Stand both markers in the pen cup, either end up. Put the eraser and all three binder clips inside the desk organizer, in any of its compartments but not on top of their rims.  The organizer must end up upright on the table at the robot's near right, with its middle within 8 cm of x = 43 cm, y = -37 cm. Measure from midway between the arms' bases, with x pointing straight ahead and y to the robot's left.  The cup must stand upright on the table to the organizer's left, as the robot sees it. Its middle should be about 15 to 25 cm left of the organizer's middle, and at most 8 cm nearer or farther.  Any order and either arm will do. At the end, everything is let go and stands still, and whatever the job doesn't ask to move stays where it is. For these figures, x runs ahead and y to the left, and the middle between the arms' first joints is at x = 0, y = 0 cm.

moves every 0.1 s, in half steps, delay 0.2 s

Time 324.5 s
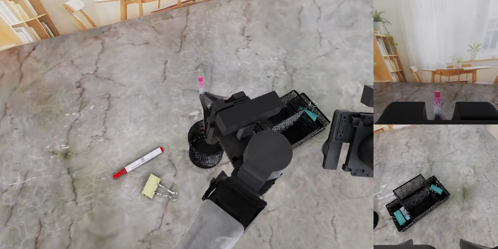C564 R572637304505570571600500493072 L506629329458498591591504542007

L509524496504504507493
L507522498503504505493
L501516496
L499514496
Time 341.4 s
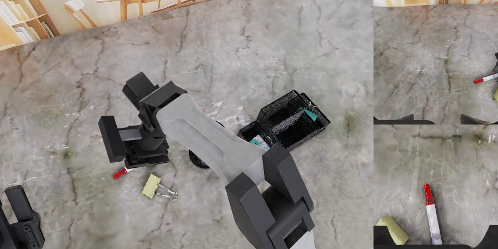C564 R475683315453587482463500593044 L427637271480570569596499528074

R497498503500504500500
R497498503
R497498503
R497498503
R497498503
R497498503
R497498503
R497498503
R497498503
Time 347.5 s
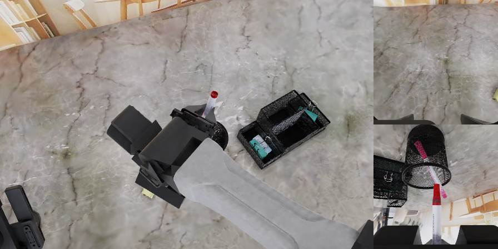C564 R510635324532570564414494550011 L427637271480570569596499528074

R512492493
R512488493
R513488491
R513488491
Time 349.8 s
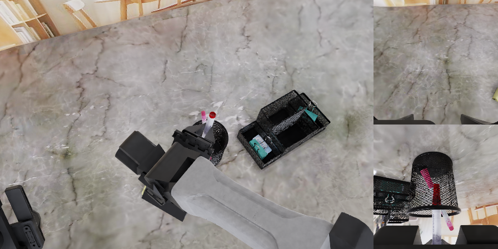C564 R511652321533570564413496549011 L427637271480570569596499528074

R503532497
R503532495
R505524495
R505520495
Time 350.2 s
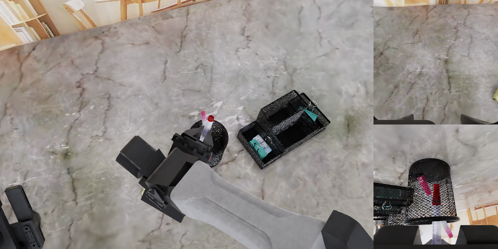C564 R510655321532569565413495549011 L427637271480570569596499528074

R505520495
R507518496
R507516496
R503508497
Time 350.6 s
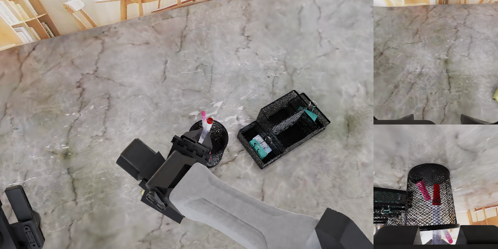C564 R510657321532569565413494549011 L427637271480570569596499528074

R500502500500502500490
hold
hold
hold
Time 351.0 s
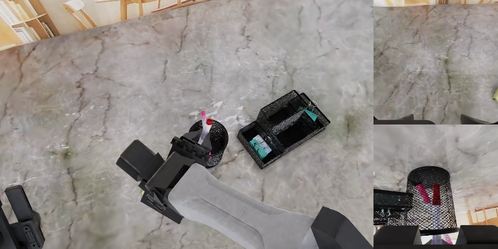C564 R510658321532569565413495549011 L427637271480570569596499528074

hold
hold
hold
hold
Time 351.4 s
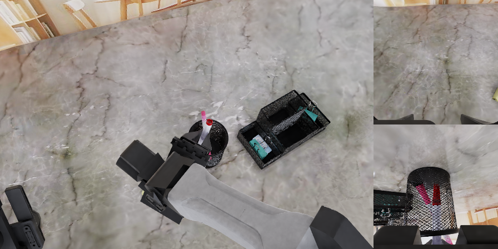C564 R510658320532569565413494549011 L427637271480570569596499528074

hold
hold
hold
hold
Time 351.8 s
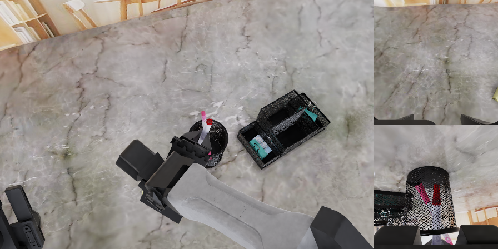C564 R510657321532569565413493549011 L427637271480570569596499528074

hold
R502500499500500498522
R500502498499500498522
R501468490500500500520
R499434479501500502500
R496406468
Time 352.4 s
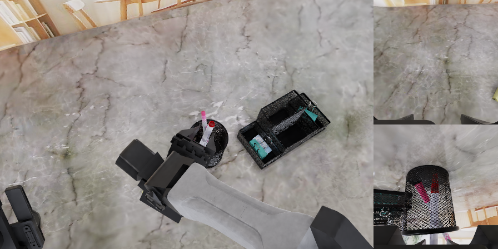C564 R510657321532569565413494549034 L427637271480570569596499528074

R496390458
R505394456494506515500
R517410459487512526500
R523430460480518536500
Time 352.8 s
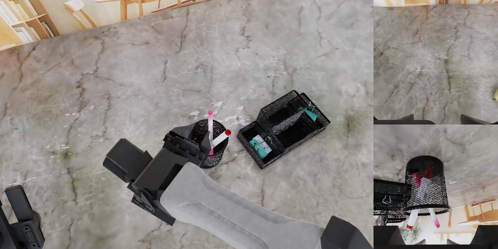C564 R506645317531569566413492549032 L427637271480570569596499528074

R522444456474520543500
R522454454473522547500
R523458452472522551500
R524466448472522553500
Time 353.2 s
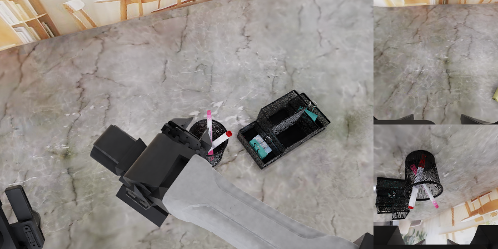C564 R505634314523577559420480557032 L427637271480570569596499528074

R520470447474522553500
R513482448473524555514
R509490451475524556514
R506498452475522556509
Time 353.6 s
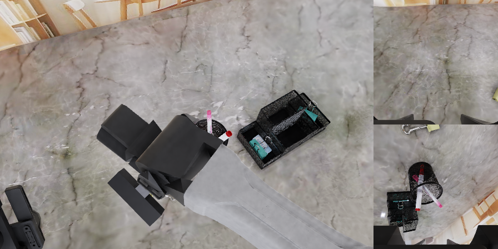C564 R507630309510587549433470568038 L427637271480570569596499528074

R504502453477522558500
R502506451477522558500
R498514452477522558500
R490520458478522560500
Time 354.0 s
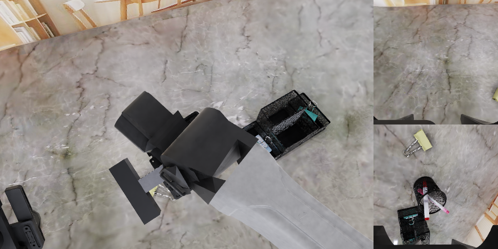C564 R509630304495592539450464579047 L427637271480570569596499528074

R485522461480522561500
R482524464482522563500
R479524468484520564500
R476526471485520564500
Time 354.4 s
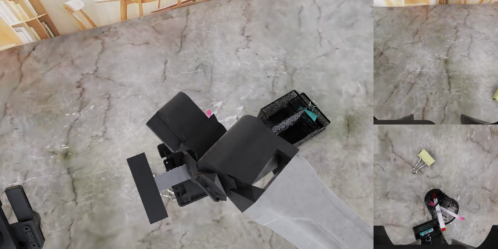C564 R510635298479593531469464588047 L427637271480570569596499528074

R474528475487520565500
R469532476487520565500
R468532479487520565500
R465534483489520565500
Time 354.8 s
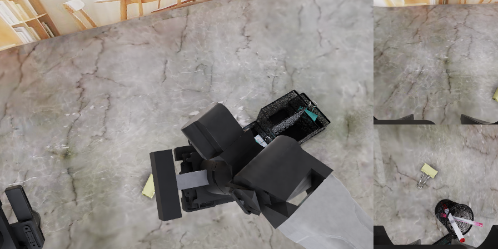C564 R511642293462589526489468594047 L427637271480570569596499528074

R464534487489520565500
R464536489491518566500
R463534492491518566500
R460534496493518566500
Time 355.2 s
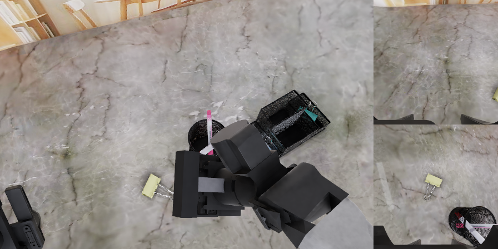C564 R511652289445580524509477597047 L427637271480570569596499528074

R459534500493518566500
R460536502495518561500
R461530507495514552500
R465518509499510545500
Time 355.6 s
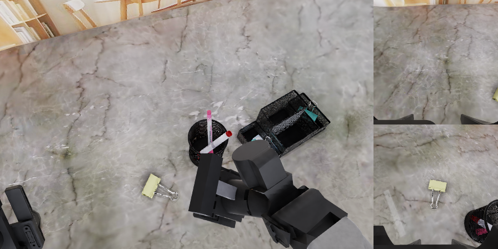C564 R509665287431568525526491596047 L427637271480570569596499528074

R468504512503506538500
R470506513503504530500
R472510511504504524500
R475512510504504517500
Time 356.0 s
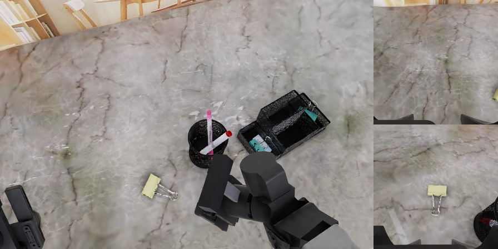C564 R506669288424558528533498594047 L427637271480570569596499528074

R478512505504502516500
R483506504505500514500
R483506502506500510500
R483506502506498508500
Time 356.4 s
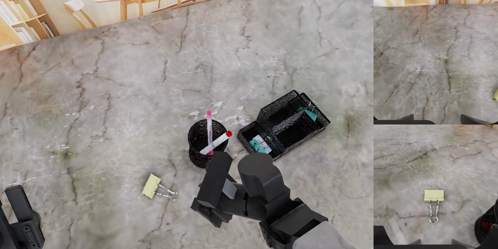C564 R503671290422554531537500593047 L427637271480570569596499528074

R481508501506498508500
R487508501505498505500
R492506500505500505500
R497502497505500505500
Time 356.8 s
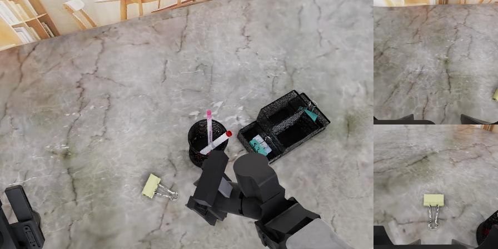C564 R500672291420552531536500593047 L427637271480570569596499528074

R499502496505498503500
R500504494
R502506492
R502506492
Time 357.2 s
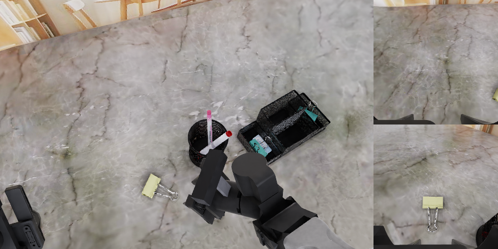C564 R500672292420551532537500593047 L427637271480570569596499528074

R502506492
R502506492
R502506492
R502504492
R500502494
R500504494
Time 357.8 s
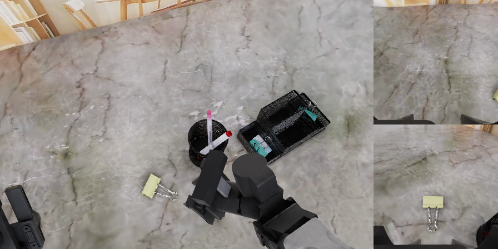C564 R500672292420551532537500593047 L427637271480570569596499528074

R500504494
R489522493501500502500
R478540490500502502500
R463544499501502502500
R459530508505504505500
R462506521510506509500
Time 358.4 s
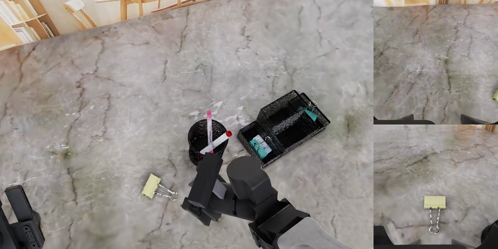C564 R497678290420552530535501593047 L427637271480570569596499528074

R464494526512506511500
R468490527512504511500
R471488525510504509500
R473484524510502509500
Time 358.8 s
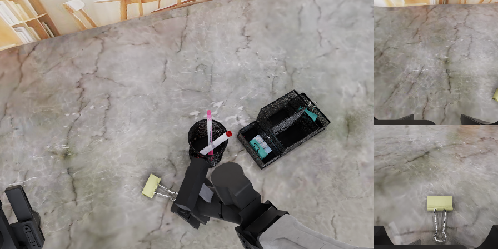C564 R492682291420552531537501593047 L427637271480570569596499528074

R474484522508502508500
R477490519507500506500
R481488516507500506500
R485488511505500505500
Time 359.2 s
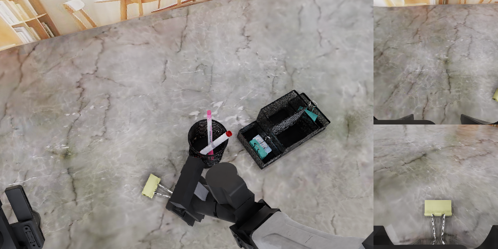C564 R490682293420550533538500593047 L427637271480570569596499528074

R492494506503500503500
R495498503500500500500
R495500503
R495500503
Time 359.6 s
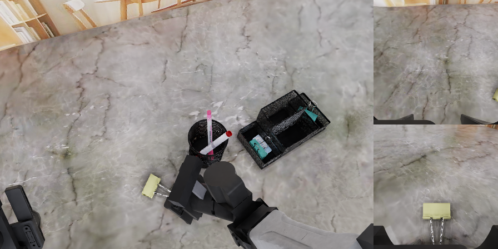C564 R489682294420549533538500592047 L427637271480570569596499528074

R495500503
R498500501
R498500501
R498500501
hold
hold
R496500501
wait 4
R498500500500500500460
R498500500500500500460
R501500502500502500468
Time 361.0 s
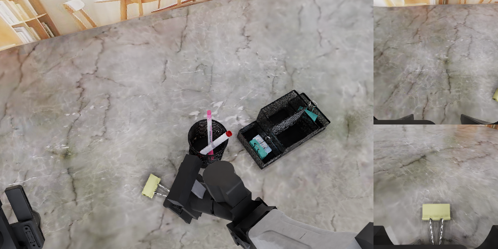C564 R489682294419549533538500593033 L427637271480570569596499528074

R503500503500502500485
R503500503500502500485
R503500503500502500485
R503468503504502501490
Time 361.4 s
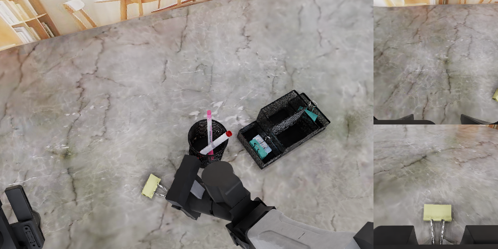C564 R488682293419549533538500593016 L427637271480570569596499528074

R503438505505502503490
R511400505506508500490
R516368508508512500490
R530352512509520496490
R547360510504524493490
R565380502498526485490
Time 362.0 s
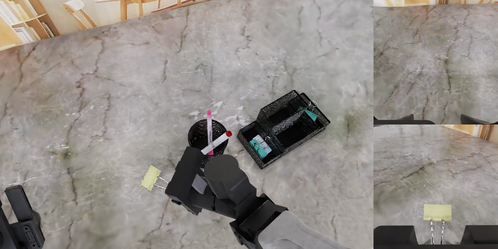C564 R489664296420545540542495590016 L427637271480570569596499528074

R577392497492526482490
R587396498491528477490
R597396502492528475490
R604410506489530472490
